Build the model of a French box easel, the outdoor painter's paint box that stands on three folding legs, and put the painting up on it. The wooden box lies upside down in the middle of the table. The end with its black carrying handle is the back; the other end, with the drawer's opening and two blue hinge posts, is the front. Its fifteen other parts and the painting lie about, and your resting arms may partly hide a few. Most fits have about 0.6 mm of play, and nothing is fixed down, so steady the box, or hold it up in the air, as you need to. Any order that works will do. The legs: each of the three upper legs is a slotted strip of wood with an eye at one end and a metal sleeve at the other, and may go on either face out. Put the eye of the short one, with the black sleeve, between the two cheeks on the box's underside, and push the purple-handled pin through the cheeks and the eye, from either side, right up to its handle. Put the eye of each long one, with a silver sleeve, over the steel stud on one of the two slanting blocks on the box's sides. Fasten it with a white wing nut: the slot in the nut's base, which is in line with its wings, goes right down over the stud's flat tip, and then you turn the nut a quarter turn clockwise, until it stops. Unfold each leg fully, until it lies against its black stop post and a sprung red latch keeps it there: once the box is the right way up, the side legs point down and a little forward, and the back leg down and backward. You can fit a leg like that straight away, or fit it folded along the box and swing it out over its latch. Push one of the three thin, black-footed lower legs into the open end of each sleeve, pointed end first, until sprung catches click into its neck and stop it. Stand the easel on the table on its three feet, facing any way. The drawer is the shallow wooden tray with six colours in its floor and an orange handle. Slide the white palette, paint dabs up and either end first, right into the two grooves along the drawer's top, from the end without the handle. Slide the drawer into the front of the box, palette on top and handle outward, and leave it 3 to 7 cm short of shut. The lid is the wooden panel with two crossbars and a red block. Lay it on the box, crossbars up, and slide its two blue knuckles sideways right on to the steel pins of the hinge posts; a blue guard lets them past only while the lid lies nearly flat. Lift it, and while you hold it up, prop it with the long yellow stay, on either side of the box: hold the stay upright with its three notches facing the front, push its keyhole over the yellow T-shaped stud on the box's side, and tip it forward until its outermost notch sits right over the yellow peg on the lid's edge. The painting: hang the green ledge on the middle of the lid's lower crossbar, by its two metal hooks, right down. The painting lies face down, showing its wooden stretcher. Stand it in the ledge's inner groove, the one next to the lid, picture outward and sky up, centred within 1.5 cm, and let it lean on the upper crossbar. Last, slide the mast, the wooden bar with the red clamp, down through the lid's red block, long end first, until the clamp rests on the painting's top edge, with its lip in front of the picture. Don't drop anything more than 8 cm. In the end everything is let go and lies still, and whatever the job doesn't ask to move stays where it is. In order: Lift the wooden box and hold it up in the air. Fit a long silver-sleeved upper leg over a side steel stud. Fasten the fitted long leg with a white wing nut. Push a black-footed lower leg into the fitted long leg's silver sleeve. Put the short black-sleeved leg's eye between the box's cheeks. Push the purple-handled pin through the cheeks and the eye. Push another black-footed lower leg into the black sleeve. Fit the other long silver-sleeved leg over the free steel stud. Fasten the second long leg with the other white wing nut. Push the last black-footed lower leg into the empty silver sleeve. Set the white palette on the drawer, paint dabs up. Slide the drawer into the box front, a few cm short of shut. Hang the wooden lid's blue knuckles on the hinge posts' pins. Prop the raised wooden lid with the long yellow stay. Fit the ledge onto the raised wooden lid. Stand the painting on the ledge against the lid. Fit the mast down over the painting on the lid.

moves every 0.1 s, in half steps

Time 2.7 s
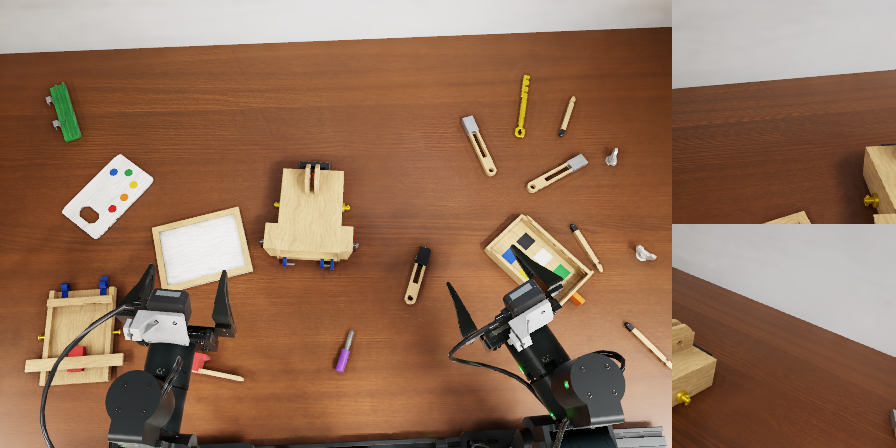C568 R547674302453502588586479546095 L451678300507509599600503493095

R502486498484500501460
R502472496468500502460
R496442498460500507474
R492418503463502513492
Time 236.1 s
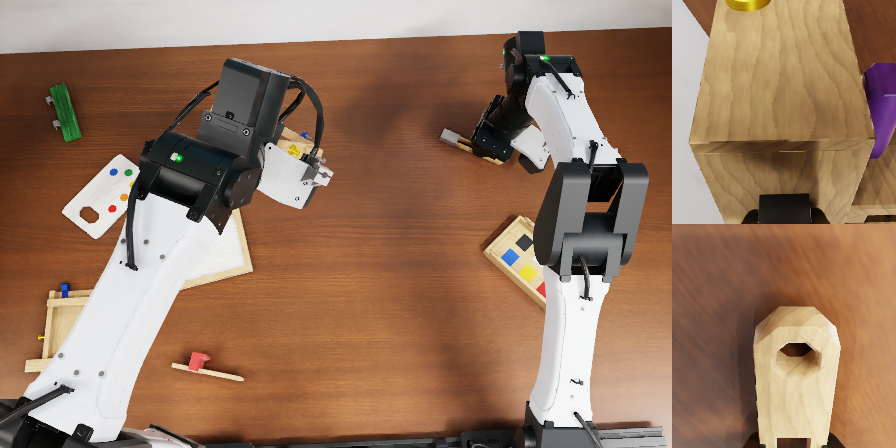C568 R565723370484598509454501411017 L471655336490577563454552428014

R502500498498500500484
R502500500500500500484
R502500502500500500484
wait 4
R502476500
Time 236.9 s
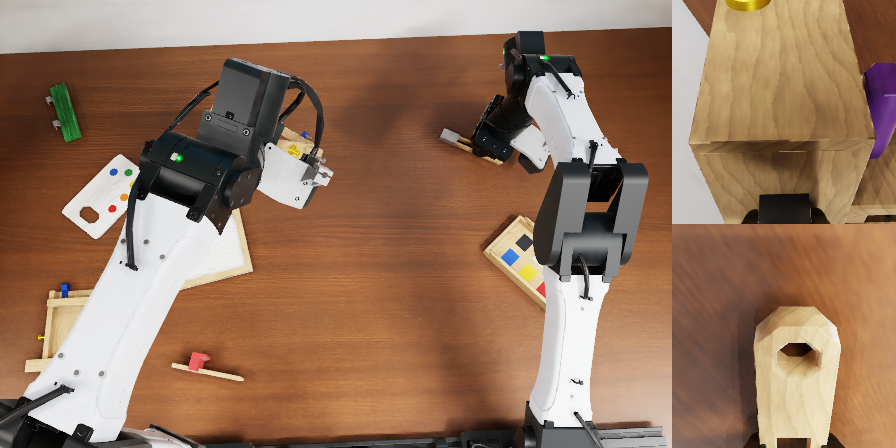C568 R565723370484598508454500411017 L471655336490577563454552428014

R502452500
R485440511512486503490
R466440529525474508490
R452444528531464510490
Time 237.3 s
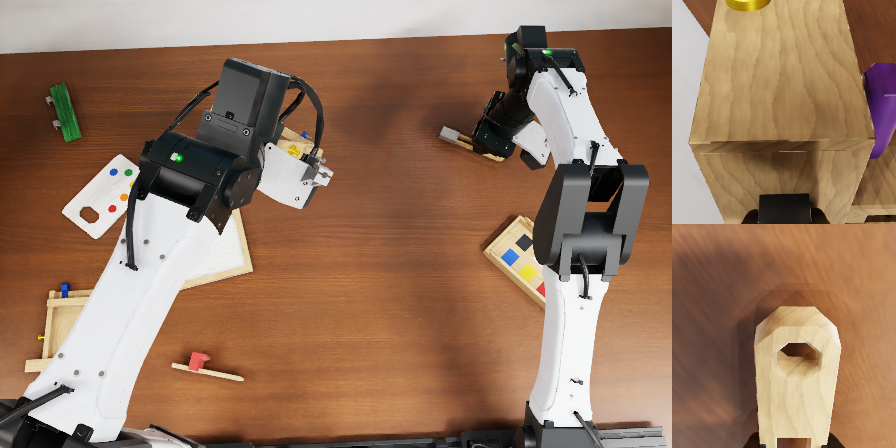C568 R564721371482598509459501409017 L471655336490577563454552428014

R440442523535456511490
R433438513535452511490
R434434509537452511490
R436432509539452511490
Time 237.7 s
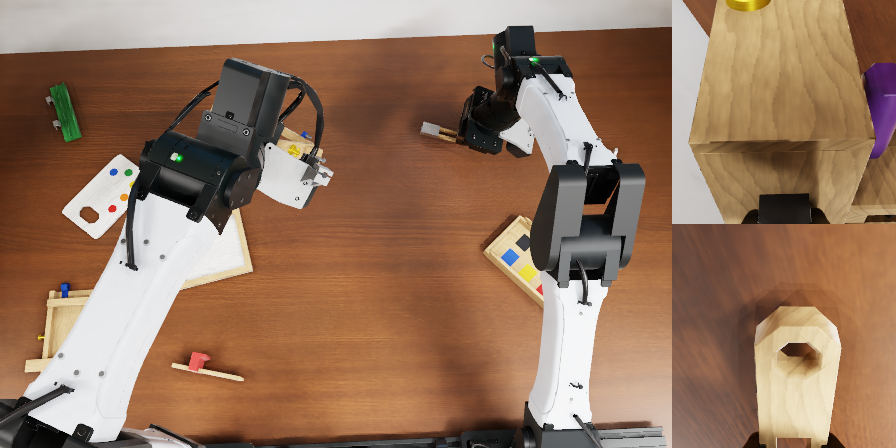C568 R556719375474595520478514403017 L471655336490577563454552428014

R438434505537452511490
R436434501537452509490
R436436497539452509490
R435434493541452509490
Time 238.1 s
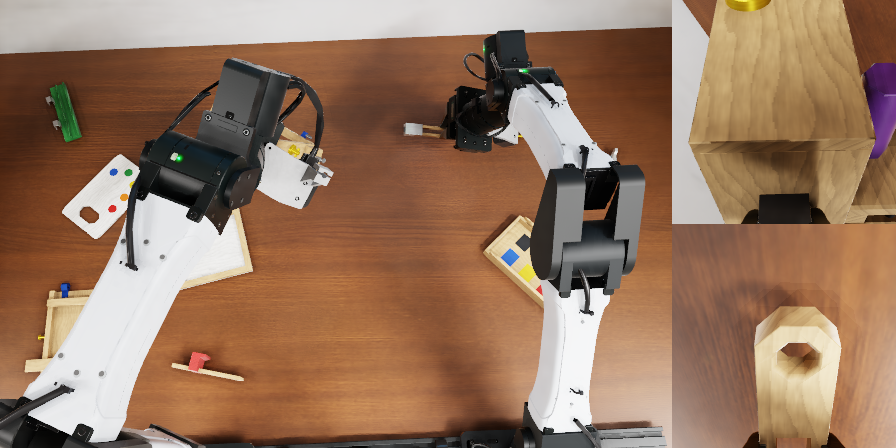C568 R548717376465589528498529404017 L471655336490577563454552428014

R435432491541452509490
R437432489541452507490
R437432487541452507490
R439432483543452507490
